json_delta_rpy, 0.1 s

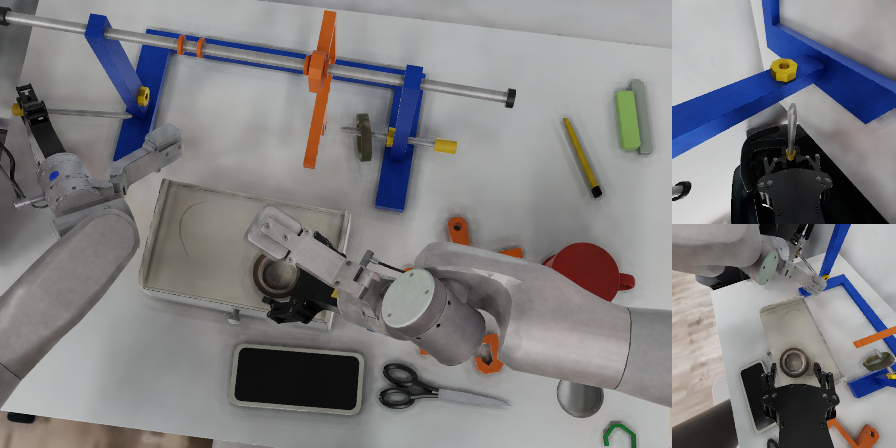R 319 91 123, 24 60 -77, 93 -37 0, 70. L 494 454 77, 67 59 -44, -53 -3 -85, 17. Camera 129 14 1100, 25 3 -97, 13 -99 0

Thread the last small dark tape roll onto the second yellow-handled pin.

{"right": {"rotation": {"roll": 0.0, "pitch": -0.1, "yaw": -0.1}, "grip": 1.00}, "left": {"position": {"x": 5.4, "y": 4.6, "z": -1.7}, "rotation": {"roll": 0.3, "pitch": -0.8, "yaw": 0.0}, "grip": 0.00}}
